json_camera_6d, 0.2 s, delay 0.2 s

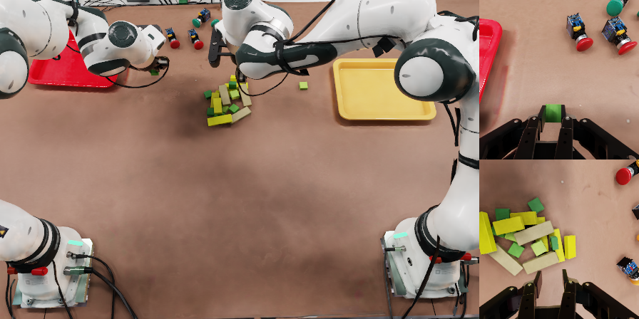R 14 -282 1120, 4 26 96, 10 -96 26, 36. L -308 -326 1203, -1 -3 100, 100 -4 1, 26. Camera 1016, -1 -41 -91
{"right": {"position": [0.014, -0.282, 1.120], "rotation": [-0.994, -0.088, 0.062, 0.101, -0.961, 0.257], "gripper": 0.036}, "left": {"position": [-0.308, -0.326, 1.203], "rotation": [-0.042, -0.999, -0.029, 0.999, -0.042, 0.008], "gripper": 0.026}}

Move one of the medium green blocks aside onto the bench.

{"right": {"position": [-0.012, -0.281, 1.118], "rotation": [-1.000, -0.010, 0.018, 0.014, -0.974, 0.226], "gripper": 0.036}, "left": {"position": [-0.310, -0.311, 1.217], "rotation": [-0.044, -0.999, -0.029, 0.999, -0.044, 0.005], "gripper": 0.000}}
